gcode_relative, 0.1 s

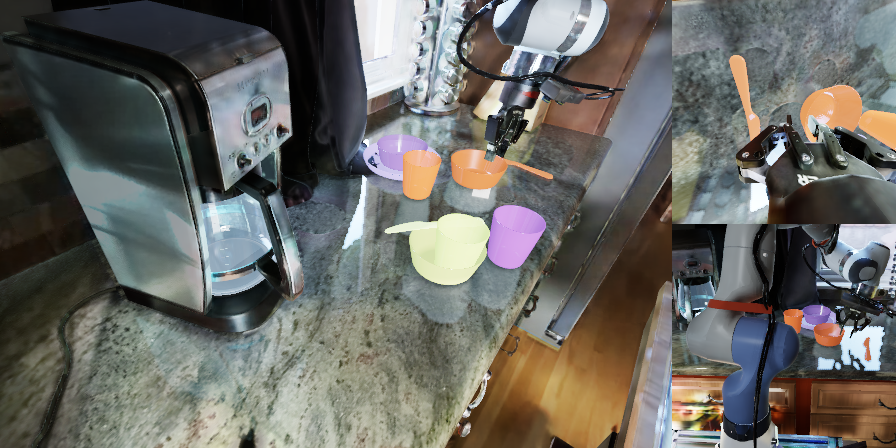R 494 -283 43, 2 24 -97, 22 95 24, 35. Camera 257 546 422, 53 -60 -60, -75 -66 1

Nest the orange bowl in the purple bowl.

G91 G1 X0.0 Y0.0 Z0.0 A-0.1 B-0.2 C0.0 S0.0
